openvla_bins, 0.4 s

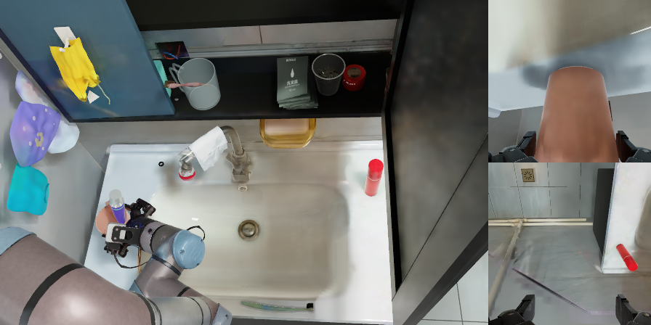R 482 32 775, 16 -2 99, -99 -2 16, 88. L -332 152 1236, -71 -12 69, -49 80 -36, 87. Camera 1181, -13 -48 -87

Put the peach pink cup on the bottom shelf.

128 128 128 128 128 128 255 123 126 131 128 128 128 255
